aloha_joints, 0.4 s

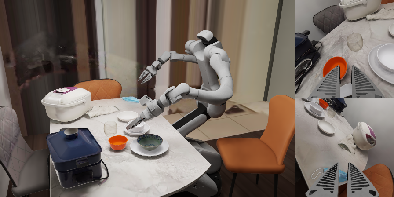R joints -134 -23 58 -146 6 -8 47, 358 -383 177, 80 25 -54, 58 -56 59, 26. L joints 53 52 7 -97 -7 38 -54, 665 304 113, 62 -41 -67, -72 -64 -27, 34. Camera 1067 1677 817, -33 -88 -34, -94 35 0
[0.920, 0.901, 0.114, -1.695, -0.128, 0.657, -0.936, 0.29, -2.341, -0.394, 1.018, -2.547, 0.096, -0.137, 0.822, 0.21]

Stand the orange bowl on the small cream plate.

[0.903, 0.885, 0.137, -1.668, -0.116, 0.642, -0.929, 0.30, -2.344, -0.394, 1.023, -2.547, 0.103, -0.142, 0.826, 0.22]
